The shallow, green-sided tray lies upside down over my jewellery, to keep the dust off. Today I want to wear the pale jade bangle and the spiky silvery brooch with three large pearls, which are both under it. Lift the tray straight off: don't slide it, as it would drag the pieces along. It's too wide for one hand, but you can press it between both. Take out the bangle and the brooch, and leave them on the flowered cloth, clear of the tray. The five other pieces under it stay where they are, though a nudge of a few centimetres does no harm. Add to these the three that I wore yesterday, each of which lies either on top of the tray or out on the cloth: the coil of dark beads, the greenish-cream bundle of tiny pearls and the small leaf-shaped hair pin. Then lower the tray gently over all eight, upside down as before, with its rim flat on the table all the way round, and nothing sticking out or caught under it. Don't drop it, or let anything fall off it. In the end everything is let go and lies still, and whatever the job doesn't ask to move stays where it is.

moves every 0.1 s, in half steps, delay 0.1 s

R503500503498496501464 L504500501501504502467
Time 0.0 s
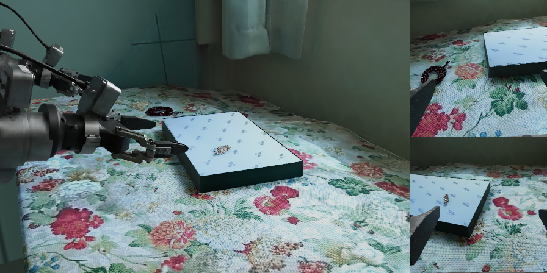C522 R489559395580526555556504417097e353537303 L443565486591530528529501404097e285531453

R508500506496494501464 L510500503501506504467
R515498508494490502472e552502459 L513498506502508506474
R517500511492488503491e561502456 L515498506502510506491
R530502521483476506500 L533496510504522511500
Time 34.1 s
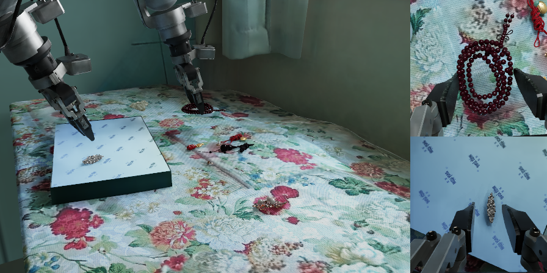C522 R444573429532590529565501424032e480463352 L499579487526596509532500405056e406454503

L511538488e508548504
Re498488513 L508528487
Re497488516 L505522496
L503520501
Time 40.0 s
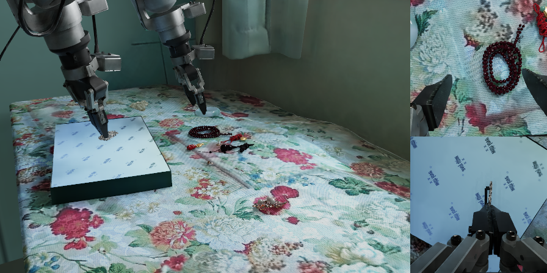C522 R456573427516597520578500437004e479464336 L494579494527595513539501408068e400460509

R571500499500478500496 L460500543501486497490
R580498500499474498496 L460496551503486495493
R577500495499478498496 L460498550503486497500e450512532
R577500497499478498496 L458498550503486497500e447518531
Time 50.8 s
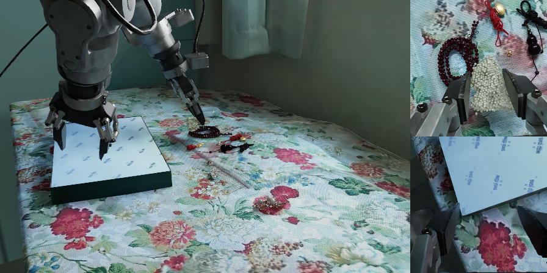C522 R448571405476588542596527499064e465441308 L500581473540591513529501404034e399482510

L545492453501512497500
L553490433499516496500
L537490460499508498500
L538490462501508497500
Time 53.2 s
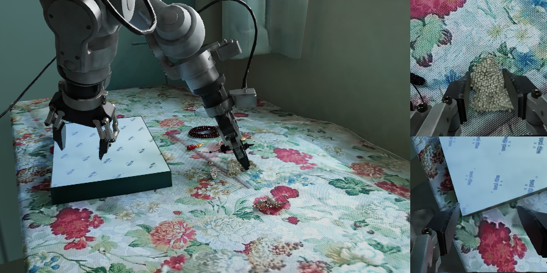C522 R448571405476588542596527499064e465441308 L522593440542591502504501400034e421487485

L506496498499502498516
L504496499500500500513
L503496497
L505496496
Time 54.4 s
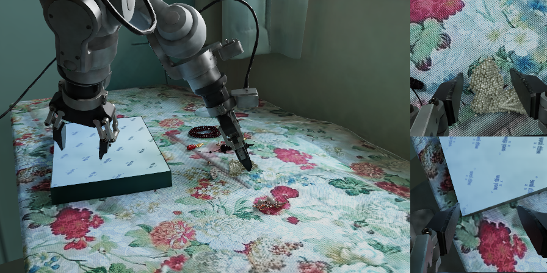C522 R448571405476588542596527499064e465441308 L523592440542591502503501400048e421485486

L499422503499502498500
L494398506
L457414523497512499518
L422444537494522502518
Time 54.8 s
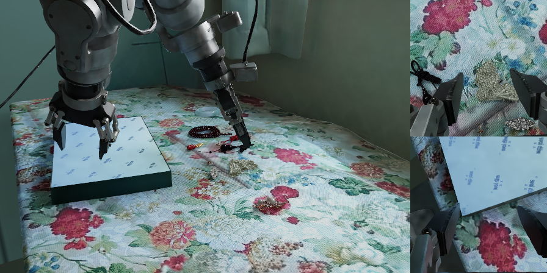C522 R448571405476588542596527499064e465441308 L520575441543590499500499400053e416478493

L392482554493526504514
L390492550493526504500
L383502548493526504500e411450573
L388500549493526504500e411444562
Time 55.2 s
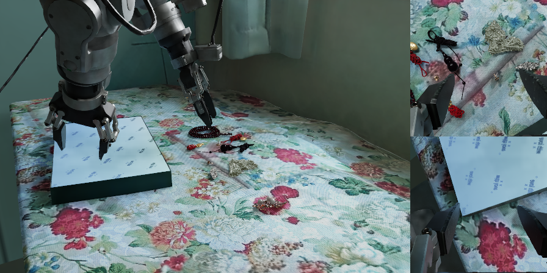C522 R448571405476588542596527499064e465441308 L499573451539591486482493402066e399470510

L386498558495526504500
L386500558495526504500
L385500554493524504500
L386500551493524504500e407458531
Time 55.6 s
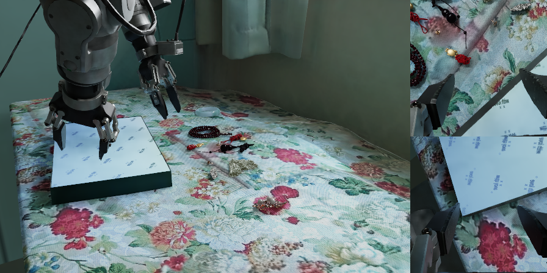C522 R448571405476588542596527499064e465441308 L477572462533591476463489408066e381462520

L389498552493524504500e412454521
L388498557495526504500
L391500558493524504500
L392500554493524504500
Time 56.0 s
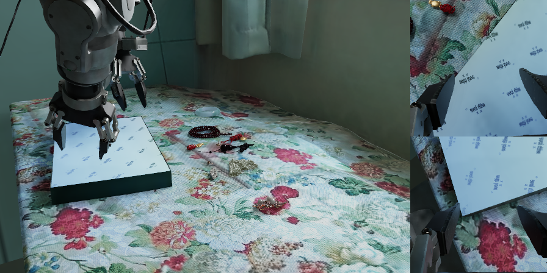C522 R448571405476588542596527499064e465441308 L455572472525590465447483417066e362456525

L392498554492522503500e419478504
L392498554492522503500e420482502
L396500554495522504500
L407500550495520504500
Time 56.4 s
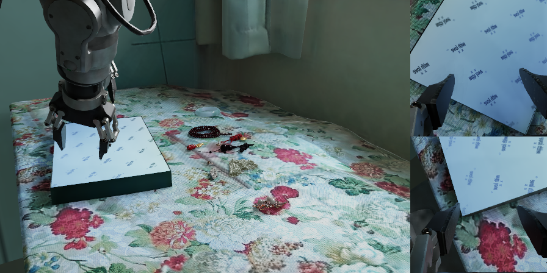C522 R448571405476588542596527499064e465441308 L433571482516589457433477429066e347454526

L442498534496512501500
L471500520498504501500
L484498510498504501500
L484500510
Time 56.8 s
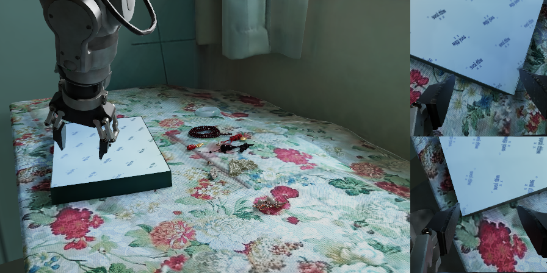C522 R448571405476588542596527499064e465441308 L424571486511588454429475434066e340454526

L487502511500502500500
L486502509500504500500
L491500505
L497500503
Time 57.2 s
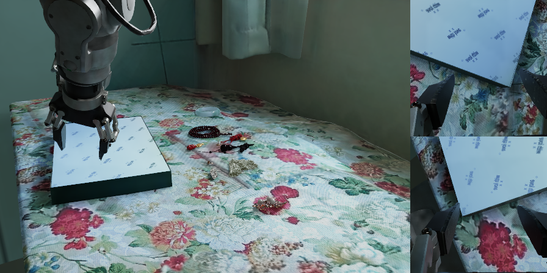C522 R448571405476588542596527499064e465441308 L422571488510588454428475436066e339455525

hold
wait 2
R498518501 L498520494
R497538503 L499540490
R496552501 L497554486
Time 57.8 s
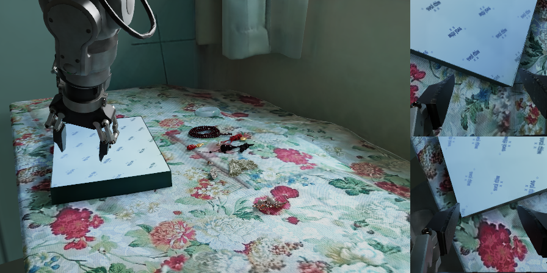C522 R447575405476587542596527499064e467443310 L422574487511588454428475435066e340455526

R497550503 L498550488
R499538503 L499538492
R501532502e512528504 L500530494
R501528502e509528501 L503528497
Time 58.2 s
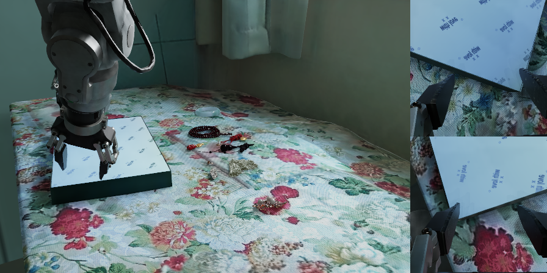C522 R447583406476588542596526499064e470448314 L422582485511588454428475436066e345458526

R500524500 L501526497e510518503
R503516501 L501516497e505514503
R501510504 L503508495
R501506508 L504506494
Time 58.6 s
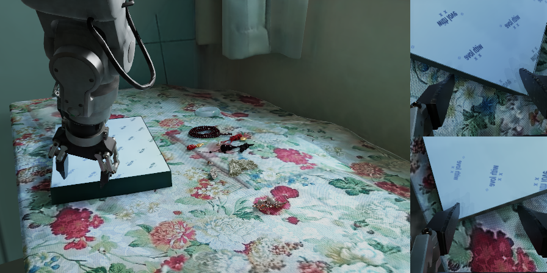C522 R446586406476588542596527499064e472451315 L422586485511588454428475436066e346459527

R498502511 L505502490
R499500511 L504500486
R498500511 L505500484
R497500516 L506500479
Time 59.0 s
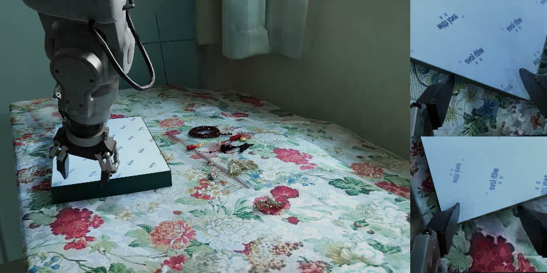C522 R446587408477588542596526498064e473452317 L423586484511589455428476435067e347459527

R496498514 L504498480
R496494514 L502496480
R496494512 L502494480
R496494512 L502494480
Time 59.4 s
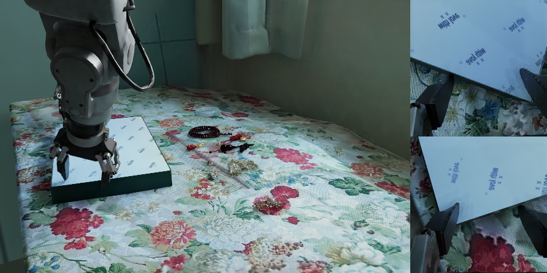C522 R446587408477588541596526498065e473451317 L423587484511589456429476434068e347459527

R496494512 L502496480
R496494512 L502496480
R496494512 L502494480
R496494512 L502494480
R496494512 L502494480
R496494512 L502494480
R496494512 L502494480
R496494512 L502494480
R496494512 L502494480
R496494512 L502494480
R496480512 L502482480
R496468512 L502470480
R498448513 L502450480
R498436513 L501440478
R498432511 L503434478
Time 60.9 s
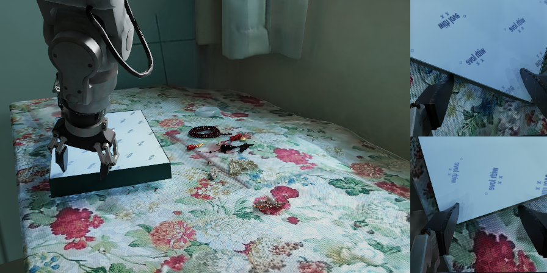C522 R446580408477588540596526498065e471448314 L423580484510589456429476434068e344458526

R496434512e474476460 L501434478495502497500
R493456511e484490472 L501458478495504497500
R494476515 L501482483
R494488513 L497492480
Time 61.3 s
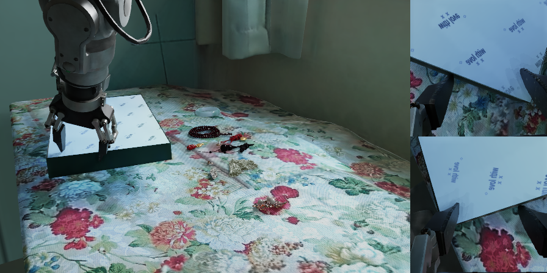C522 R446573408477589540597526498065e468445310 L423573484511589456429476434068e339456526

R496488512 L499492479
R496488512 L499492479
R496488512 L499492479
R496490512 L499492479
R496490512 L499492479
R496488512 L499492479
R496488512 L499492479
R496490512 L499492479
R496490512 L499494479
R496490512 L499494479
R502490512 L504492480
R507490515 L511492482
R518490515 L522492484
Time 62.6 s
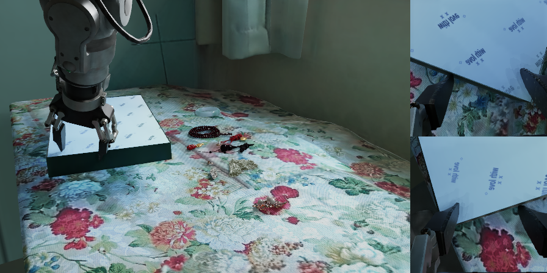C522 R447573408477588541596526498065e468445310 L424573484511589456428476434068e341456526

R525490517 L529492486
R545490521 L549492488
R563490523 L567492492
R560490522 L563492491
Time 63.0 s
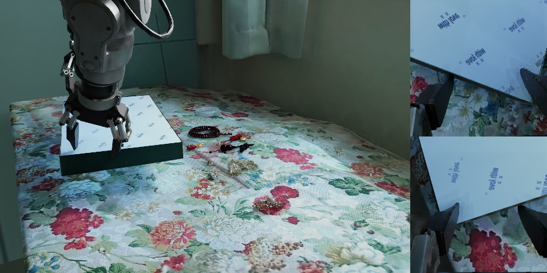C522 R457573410476588541596527498065e469444312 L434573486511589456428476434068e351454526

R562490521 L563492491
R567492522 L569494491
R565492524 L570492493
R565490524 L568492494
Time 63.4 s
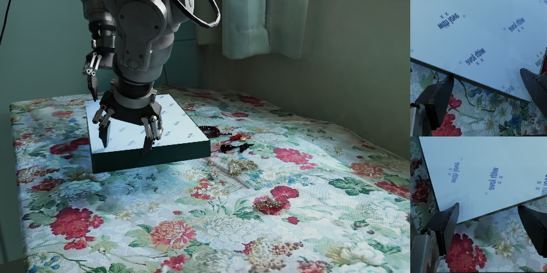C522 R468573411477588540596527498065e470444316 L445573487511589456428476435068e362454524

R570490525 L572494495
R567492524 L570494493
R565492524 L570492495e553522488
R567492524 L575494496e557526487
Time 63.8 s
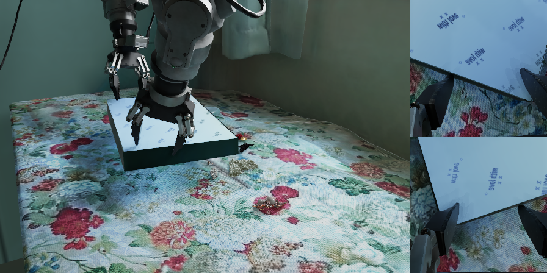C522 R480573413476588541596527498065e472445321 L457572489510589455428475435068e373456522

R565490522 L570494495
R567490522 L572494495
R569492523 L575494496
R567492522e512520521 L572494495
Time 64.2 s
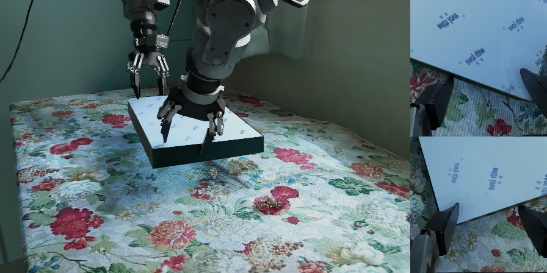C522 R493573416476588541596527498065e474448326 L470573492510589455428475435068e384460518

R567494522e512524521 L572494495
R569494523 L577496497
R562494521 L570496495
R549512519 L553516495e542544475
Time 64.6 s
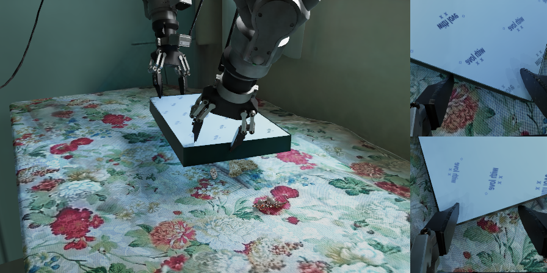C522 R506573418477588541596527498065e477452332 L483573494510589455428476435068e395465513

R533530516 L539532491e535550478
R517526511 L523530486
R506522511 L514524485
R500520513 L508522487
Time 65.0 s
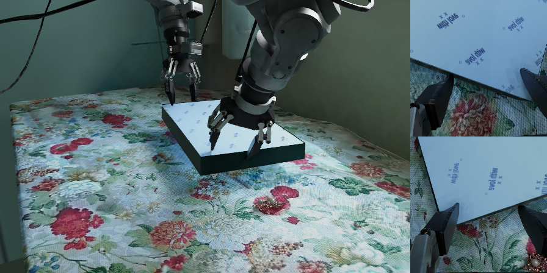C522 R511578419477588541596526498065e478457336 L487578495511589455428476435068e400471510

R497524510e504524499 L505526484
R497514510e503518495 L505518484
R499508511 L507512483
R499508509 L507510483
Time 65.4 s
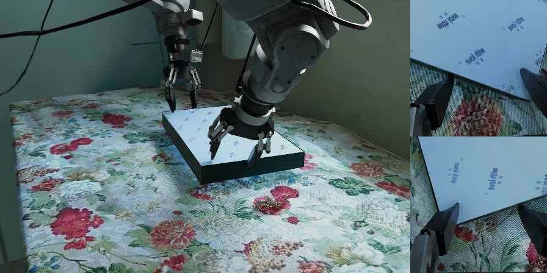C522 R511583419477588541596526498065e479461337 L487583495510589455428476435068e402474509

R499510509 L507512483
R497510510 L507512483
R499510509 L507512483
R499506509 L507508483
